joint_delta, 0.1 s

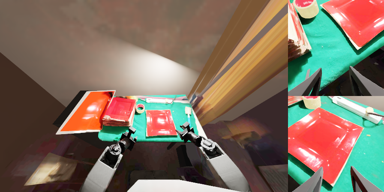R joints 31 -26 -1 126 -5 -33 22, 410 -213 102, 72 40 -56, 54 -84 9, 49. L joints -31 26 -10 -133 5 49 12, 359 141 102, 62 -36 -70, -54 -84 -4, 49. Torso joints -30. Base. Camera 159 59 742, 69 0 -72, 0 -100 -1

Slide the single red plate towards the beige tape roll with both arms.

R487451518492503497547489 L539539459516493506537489 B500500500
